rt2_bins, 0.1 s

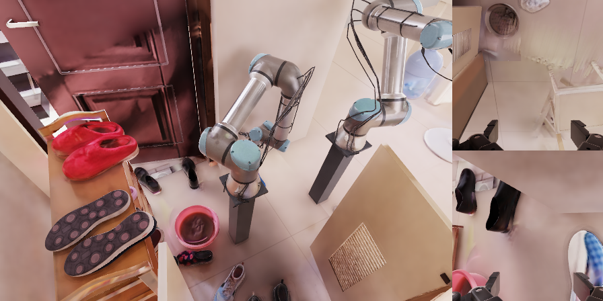R -366 -124 238, -9 -58 -81, -10 82 -57, 87. L 381 358 989, 48 -1 -88, -1 100 -1, 88. Camera 516 -635 1522, -58 28 -76, 43 90 0

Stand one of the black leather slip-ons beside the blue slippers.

0 127 108 137 138 127 129 0 128 128 128 128 128 128 0
